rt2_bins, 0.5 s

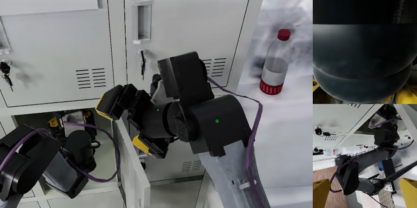R 186 -97 591, 48 63 -61, -20 -59 -78, 92. L 464 39 308, 98 22 0, 22 -98 3, 73. Camera -230 -77 1112, 66 -13 -74, -16 -99 3

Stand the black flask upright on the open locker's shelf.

0 128 128 128 128 128 128 0 142 129 128 127 128 129 167
